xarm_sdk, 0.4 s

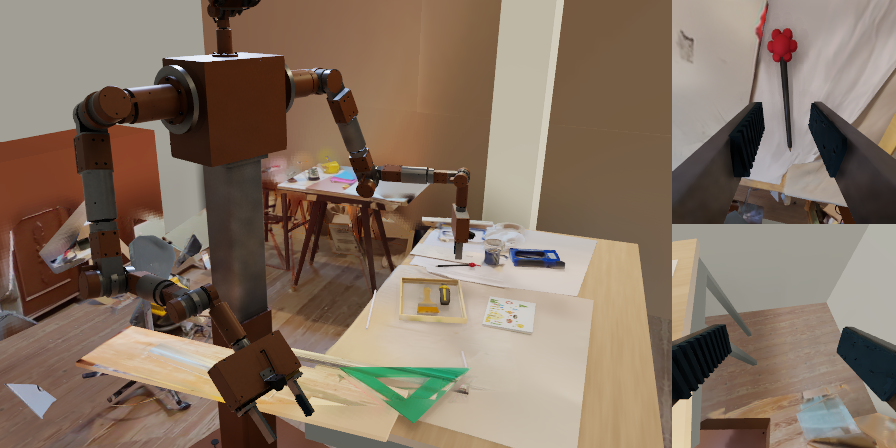R 601 -396 147, 75 0 -67, -2 -100 -1, 88. L 335 720 57, 0 1 -100, 57 -82 -1, 36. Base. Camera 1259 -1034 873, -61 72 -34, 76 65 0
right.set_servo_cartesian([601.1, -395.9, 147.4, -178.7, -48.2, -1.9])
right.set_gripper_position(850)
left.set_servo_cartesian([335.4, 719.8, 57.5, -179.6, -0.5, 35.0])
left.set_gripper_position(351)
base.move(0.0, 0.0, 0.0)

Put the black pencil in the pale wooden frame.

right.set_servo_cartesian([601.2, -395.8, 147.5, -178.7, -48.2, -2.0])
left.set_servo_cartesian([329.9, 713.1, 35.8, -180.0, -0.4, 39.0])
left.set_gripper_position(330)
